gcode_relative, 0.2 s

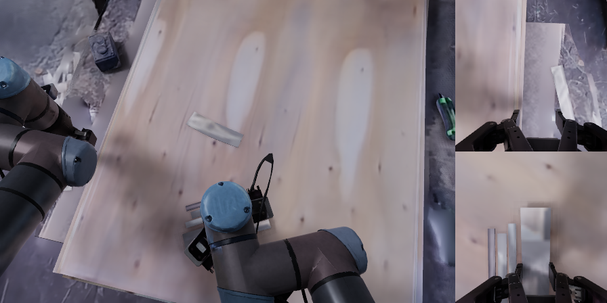R 482 46 124, 0 1 -100, -88 -48 0, 44. L 603 460 143, 1 1 -100, -4 100 1, 61. Camera 395 24 907, 34 8 -94, 22 -98 0

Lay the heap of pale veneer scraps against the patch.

T1 G91 G1 X0.1 Y-0.7 Z0.2 A0.0 B0.0 C0.0 S4.0
T2 G91 G1 X4.1 Y32.8 Z-19.8 A-0.1 B0.0 C4.2 S61.5
